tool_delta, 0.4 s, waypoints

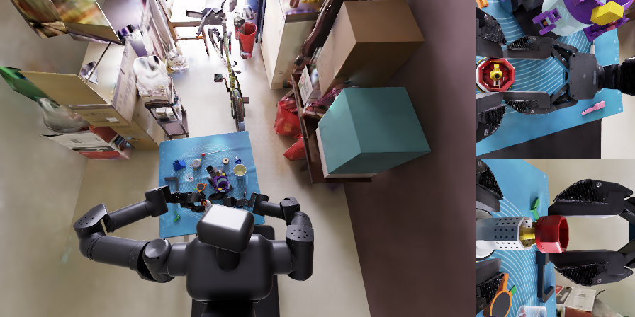R -200 1278 169, -97 26 0, 0 0 100, 58. L -214 1204 168, 51 86 1, 1 0 -100, 41. Camera 1341, -1 94 35, 100 1 0

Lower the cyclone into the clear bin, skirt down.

R498499511500500501499 L500500500500500500459
